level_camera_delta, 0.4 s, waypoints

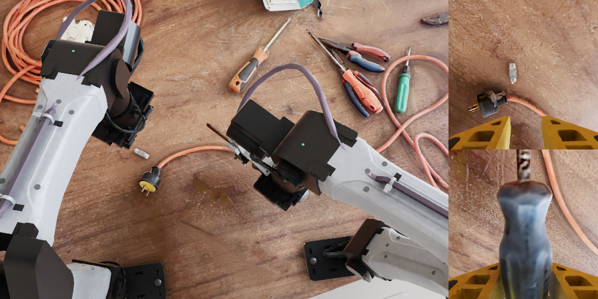R 101 705 105, 3 100 -1, 64 -1 77, 29. L -159 694 198, -1 100 -1, 46 1 89, 22. Camera 814, 0 97 22, 100 0 0

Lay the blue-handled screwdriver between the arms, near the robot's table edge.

R465522415500468501471 L500500500500500500501
